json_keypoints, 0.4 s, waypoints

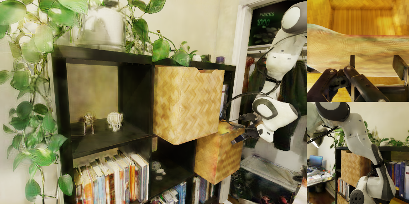R 454 -250 252, 69 0 -73, -3 -100 -3, 62. Camera 78 695 646, 77 -61 -18, -61 -79 3
{"arm": {"points": [371.3, -249.8, 339.7, 454.8, -208.8, 253.3, 452.3, -291.1, 251.2]}}

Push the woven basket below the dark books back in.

{"arm": {"points": [391.1, -249.4, 334.4, 472.7, -211.8, 245.1, 469.7, -293.4, 245.2]}}
